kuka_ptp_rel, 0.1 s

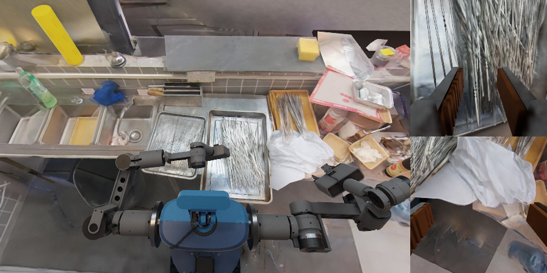R joints -102 3 112 -70 131 -8, 215 -490 336, 55 4 -84, 50 -82 29, 68. L joints -18 102 -70 -99 66 -90, 357 -83 144, 20 -42 -89, 4 -90 43, 24. Camera -88 -15 1211, 47 2 -88, 2 -100 -1

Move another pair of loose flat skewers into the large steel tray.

L: PTP_REL {A1 0.01, A2 -0.05, A3 -0.13, A4 0.06, A5 -0.01, A6 -0.08}
L: GRIP(23.9)
